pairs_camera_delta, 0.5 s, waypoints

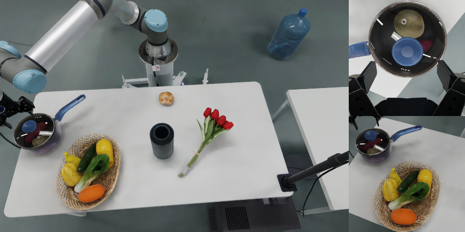R -611 19 875, -1 47 88, -81 52 -28, 88. Camera 960, 1 -48 -88

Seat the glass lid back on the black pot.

position x=+0 y=-2 z=-3 rotation rx=-0.2 ry=-0.1 rz=+0.1
